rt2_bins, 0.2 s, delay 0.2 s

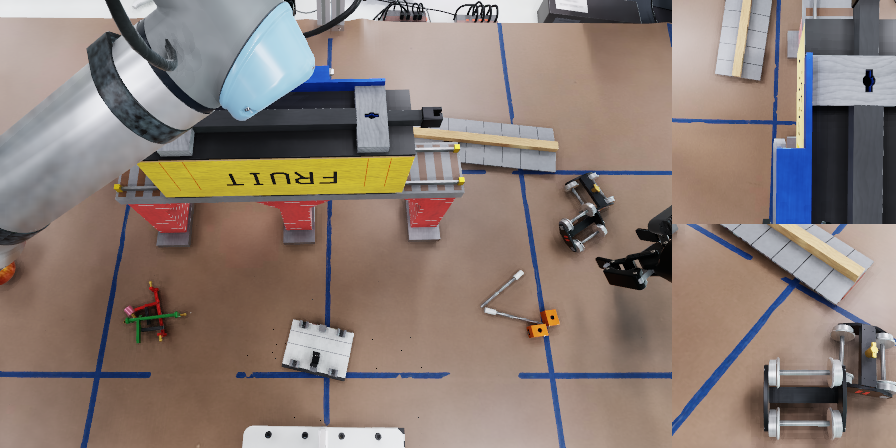R 408 -518 80, 43 15 -89, 53 -84 11, 87. L 568 41 369, 0 1 -100, -100 -2 0, 36. Camera 188 -17 806, 35 -1 -94, -1 -100 1

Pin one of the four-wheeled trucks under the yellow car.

0 128 128 128 128 128 128 1 128 128 128 128 128 128 152
